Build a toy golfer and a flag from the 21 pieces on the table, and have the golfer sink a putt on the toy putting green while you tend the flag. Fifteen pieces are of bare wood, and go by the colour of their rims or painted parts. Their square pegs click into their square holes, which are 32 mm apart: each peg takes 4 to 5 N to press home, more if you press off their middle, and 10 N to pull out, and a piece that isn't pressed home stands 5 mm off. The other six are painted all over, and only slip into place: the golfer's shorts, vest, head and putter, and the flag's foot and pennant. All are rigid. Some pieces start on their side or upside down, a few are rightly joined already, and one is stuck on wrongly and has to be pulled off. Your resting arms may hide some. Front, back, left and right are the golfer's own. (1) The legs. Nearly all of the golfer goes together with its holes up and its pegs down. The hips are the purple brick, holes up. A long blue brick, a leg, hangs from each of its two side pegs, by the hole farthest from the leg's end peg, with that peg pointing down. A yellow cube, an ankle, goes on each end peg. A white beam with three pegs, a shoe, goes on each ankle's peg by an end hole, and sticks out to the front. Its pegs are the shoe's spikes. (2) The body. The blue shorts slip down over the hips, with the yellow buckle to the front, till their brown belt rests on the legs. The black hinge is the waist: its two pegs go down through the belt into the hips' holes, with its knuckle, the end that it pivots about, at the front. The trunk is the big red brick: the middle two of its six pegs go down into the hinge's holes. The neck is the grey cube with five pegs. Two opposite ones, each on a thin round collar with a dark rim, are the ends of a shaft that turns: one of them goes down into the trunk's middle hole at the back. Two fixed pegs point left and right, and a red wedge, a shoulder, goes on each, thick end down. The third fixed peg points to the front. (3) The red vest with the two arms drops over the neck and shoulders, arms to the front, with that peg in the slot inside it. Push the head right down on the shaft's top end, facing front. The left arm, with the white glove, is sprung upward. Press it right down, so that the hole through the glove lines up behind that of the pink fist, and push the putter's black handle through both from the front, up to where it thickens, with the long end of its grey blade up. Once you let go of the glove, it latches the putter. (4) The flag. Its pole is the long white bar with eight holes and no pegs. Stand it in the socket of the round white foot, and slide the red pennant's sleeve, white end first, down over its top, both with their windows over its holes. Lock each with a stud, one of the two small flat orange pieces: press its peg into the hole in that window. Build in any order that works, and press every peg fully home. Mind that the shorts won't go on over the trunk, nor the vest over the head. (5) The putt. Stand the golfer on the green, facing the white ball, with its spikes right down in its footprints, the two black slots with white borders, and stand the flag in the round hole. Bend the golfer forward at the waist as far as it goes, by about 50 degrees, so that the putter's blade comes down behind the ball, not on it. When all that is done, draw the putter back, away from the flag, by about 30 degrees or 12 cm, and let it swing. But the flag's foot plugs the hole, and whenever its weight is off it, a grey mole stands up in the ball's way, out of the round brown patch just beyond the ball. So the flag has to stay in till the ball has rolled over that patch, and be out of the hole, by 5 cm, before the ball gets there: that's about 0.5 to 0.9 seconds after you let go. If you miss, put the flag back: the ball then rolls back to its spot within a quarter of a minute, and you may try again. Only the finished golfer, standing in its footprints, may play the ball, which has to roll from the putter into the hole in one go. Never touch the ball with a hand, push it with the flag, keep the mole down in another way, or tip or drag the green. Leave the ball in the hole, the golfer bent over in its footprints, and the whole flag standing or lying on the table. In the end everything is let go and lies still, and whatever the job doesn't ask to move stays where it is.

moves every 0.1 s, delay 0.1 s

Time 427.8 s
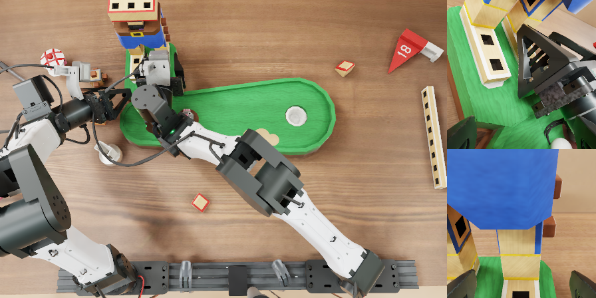C573 R461703371495513599600502505067 L440702348567541561569437466071

R504486492 L488490497507502515500
R505490495 L483482501511502519500
R505490495 L480483499511505523505
R504489496 L478489494509507527505
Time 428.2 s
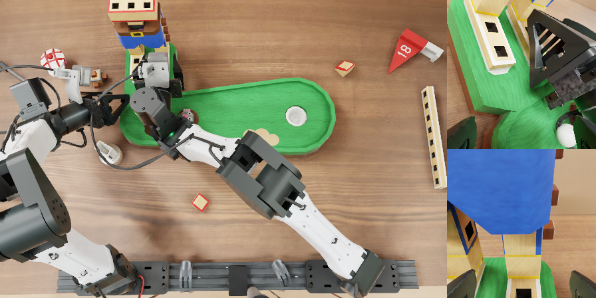C573 R461702371495513599600503504067 L438703346565547560574443465072

R505490496 L475499502507511528506
R505490496500501499500 L473505512505513529500
R505490496 L475503522506513526500
R505490497 L481508521503512521500
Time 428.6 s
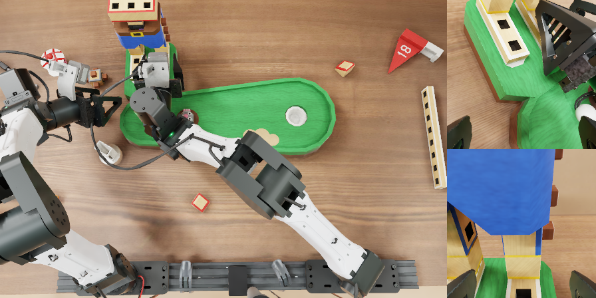C573 R461702371496512599600503504067 L431702347557561554582464455079

R504490497 L486506520502511517500
R504491497 L488503521502511516500
R504491497 L486502526501514518500
R504491497 L484503530500516521500
